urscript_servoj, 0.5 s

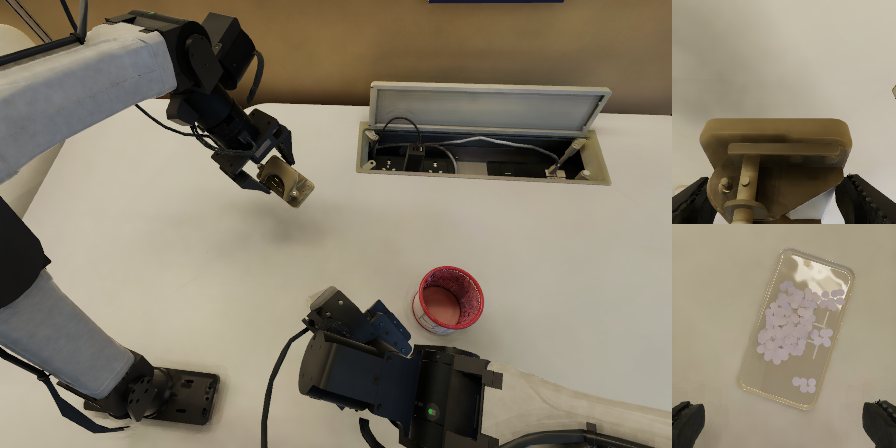R joints 80 89 47 -23 15 27, 99 16 56, 32 36 -88, 76 -65 1, 71. L joints -15 109 89 -65 21 -68, 347 156 119, -1 -37 -93, 79 -58 21, 51. Camera 50 2 566, 42 9 -90, 10 -99 -5
servoj([1.3983, 1.5553, 0.8273, -0.4017, 0.2574, 0.4746]) # right
rq_move(31) # right
servoj([-0.2583, 1.8969, 1.5513, -1.1355, 0.3687, -1.1876]) # left
rq_move(94) # left

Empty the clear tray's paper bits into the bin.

servoj([1.5987, 1.6139, 0.6406, -0.0326, 0.7102, 0.7179]) # right
rq_move(15) # right
servoj([-0.2346, 1.9544, 1.6178, -1.3677, 0.3277, -1.2056]) # left
rq_move(223) # left
